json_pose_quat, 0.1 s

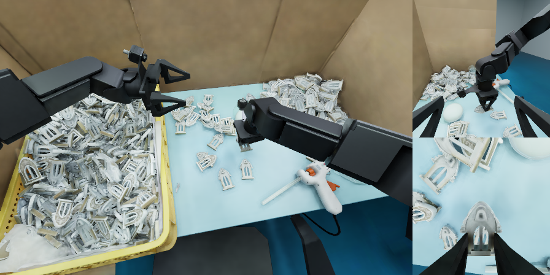R 520 -103 90, -2 10 -100, 24 -97 -10, 31. L 553 83 303, -7 -100 0, -100 7 1, 90. Base. Camera 218 25 635, 50 0 -86, 0 -100 -1
{"right": {"position": [0.520, -0.103, 0.090], "rotation": [0.049, -0.991, -0.122, 0.002], "gripper": 0.031}, "left": {"position": [0.553, 0.083, 0.303], "rotation": [0.517, 0.486, -0.516, 0.480], "gripper": 0.090}, "base": [0.000, 0.000, 0.000]}

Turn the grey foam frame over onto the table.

{"right": {"position": [0.518, -0.106, 0.071], "rotation": [0.015, -0.991, -0.129, 0.009], "gripper": 0.020}, "left": {"gripper": 0.091}}
